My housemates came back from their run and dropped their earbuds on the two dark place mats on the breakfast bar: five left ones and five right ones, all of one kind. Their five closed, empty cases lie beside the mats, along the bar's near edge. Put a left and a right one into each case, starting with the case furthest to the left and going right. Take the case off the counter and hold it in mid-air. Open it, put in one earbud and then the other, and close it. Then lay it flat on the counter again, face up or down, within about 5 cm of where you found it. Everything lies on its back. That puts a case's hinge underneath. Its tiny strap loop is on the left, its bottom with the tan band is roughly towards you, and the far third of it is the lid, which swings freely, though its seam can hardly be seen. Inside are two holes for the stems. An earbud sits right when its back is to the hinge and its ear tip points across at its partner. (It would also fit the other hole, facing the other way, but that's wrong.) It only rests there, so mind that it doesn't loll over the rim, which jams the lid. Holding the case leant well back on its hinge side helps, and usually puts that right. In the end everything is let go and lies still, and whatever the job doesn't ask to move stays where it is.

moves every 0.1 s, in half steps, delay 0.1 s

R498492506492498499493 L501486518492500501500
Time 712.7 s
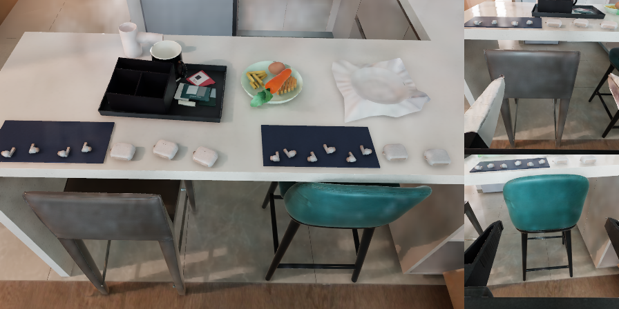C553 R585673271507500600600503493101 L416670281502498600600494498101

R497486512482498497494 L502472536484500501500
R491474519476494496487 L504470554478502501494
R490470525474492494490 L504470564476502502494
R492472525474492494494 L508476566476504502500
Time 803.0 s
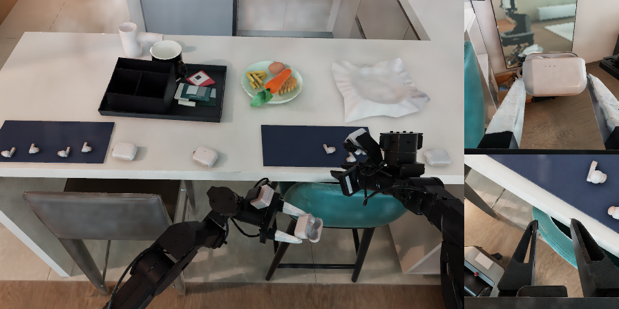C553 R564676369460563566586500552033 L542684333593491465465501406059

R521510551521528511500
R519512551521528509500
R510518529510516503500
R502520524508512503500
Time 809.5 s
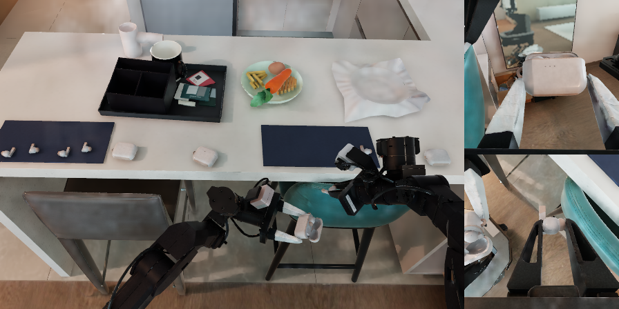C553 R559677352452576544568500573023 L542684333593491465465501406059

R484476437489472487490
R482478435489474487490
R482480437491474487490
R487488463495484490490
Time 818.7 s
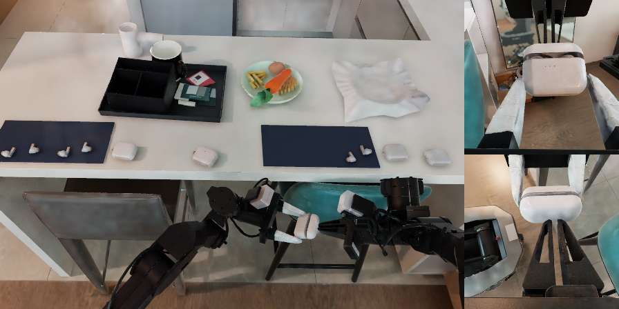C553 R548681331424557530536500593008 L542685333593491465465501406059

R486494503
R486496501
R492492497
R498486494
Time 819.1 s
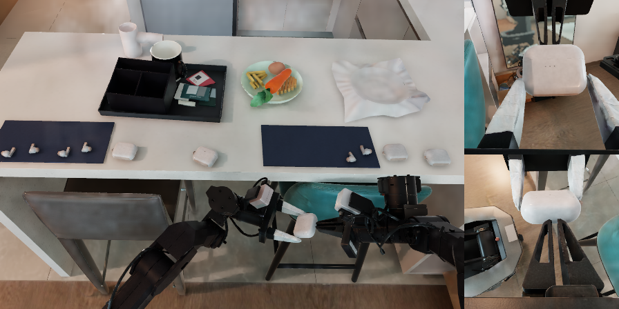C553 R547680332424558530536500593008 L542685333593491465465501406059

R502474494
R504460498
R502466500
R502480502
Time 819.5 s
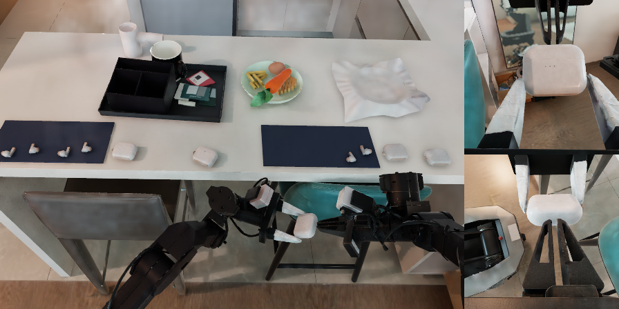C553 R547676331424558529535500594008 L542685333593491465465501406059

R500492500
R500494500
R500494500
R500494500
R500494500
hold
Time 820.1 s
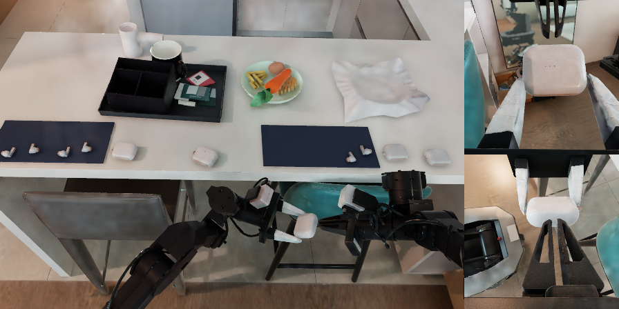C553 R547676331424558529535500594008 L542684333593491465465501406059

hold
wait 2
L484496507502492504490
L467492514503484508490
L448482526501474512490
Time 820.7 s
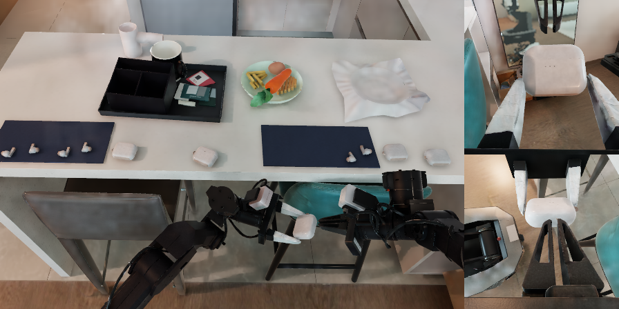C553 R547675331424558529535499594008 L541685333594493467467502406059

L432474539503468512490
L426474539501468514490
L428478537499468514490
L430482537499466514490
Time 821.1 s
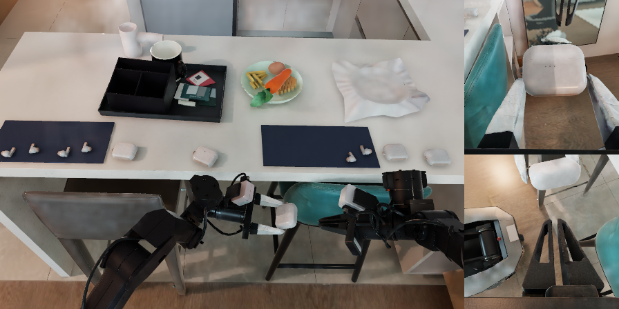C553 R547675331424558529535499594008 L530682339599502486486502401059

L430484537499466514490
L428486537497468514490
L428486539497468514490
L429488541497468514490
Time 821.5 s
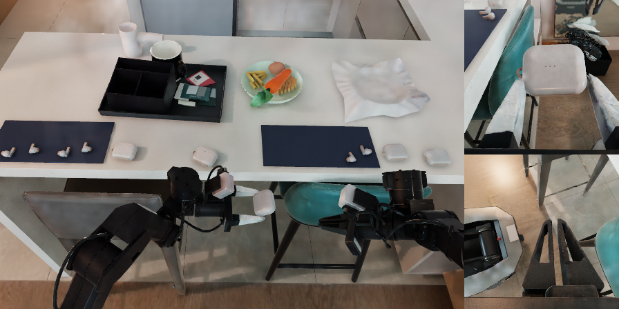C553 R547675331424558529535499594008 L517680346599512509509501400059

L430488539497468514490
L430490539497468514490
L430490539495468514490
L430492539495466512490
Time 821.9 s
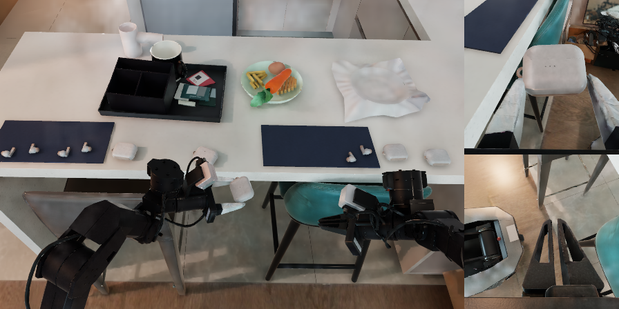C553 R547675331424558529535499594008 L504678354593522530530501405059

L431492541495466512490
L430494539493468513490
L429492541493468513490
L431492541493468513490
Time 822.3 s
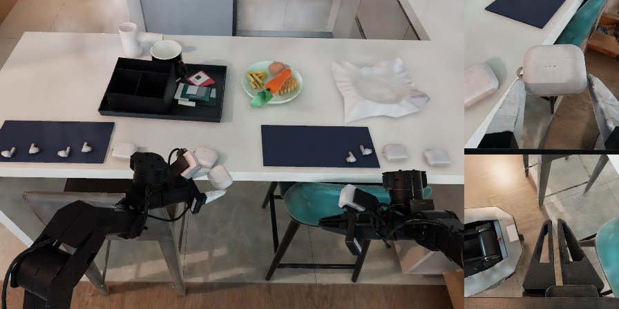C553 R547675331424558529535499594008 L491678361581532549551500414059

L433490543493468511490
L433490545493468511490
L431494547493468511490
L433496547491468509490
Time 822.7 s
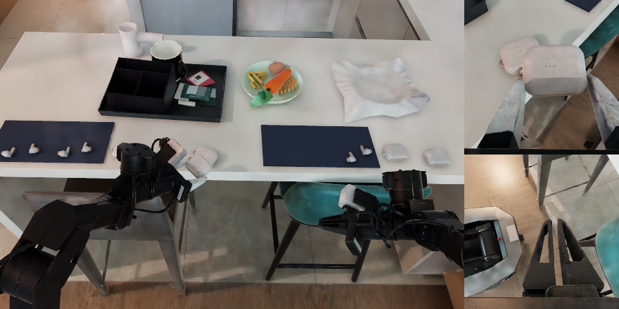C553 R547675331424558529535499594008 L478678369566542563569501427059

L435500546490468507490
L437506548490468507490
L437512550489468509490
L443524550486470507490
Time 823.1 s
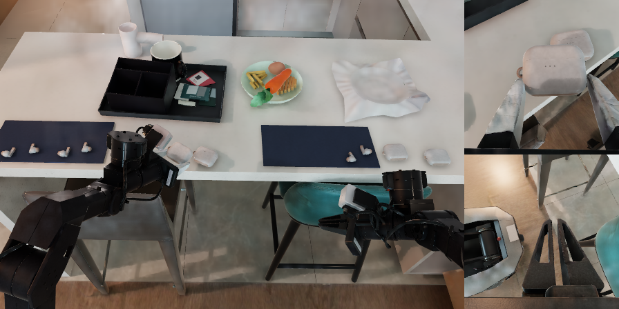C553 R547675331424558529535499594008 L466677378548550572583501444059

L455528547488472505490
L468524536492480505490
L482526527494488502490
L488528525496492502490
